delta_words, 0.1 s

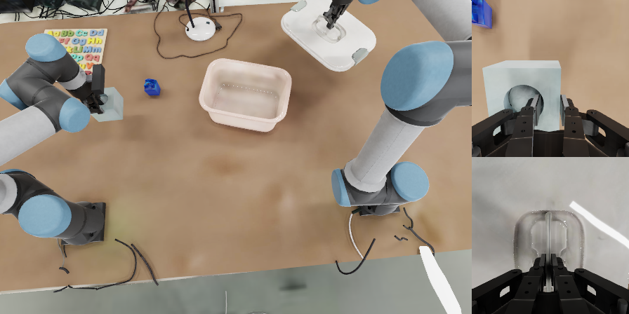R 335 781 784, 0 100 0, 75 1 66, 5. L -483 836 482, 0 100 0, 12 0 -99, 24. Camera 1024, -1 94 33, 100 1 0

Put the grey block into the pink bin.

R right 0 close 5 L right 31 up 13 away 19 cw 2 close 24
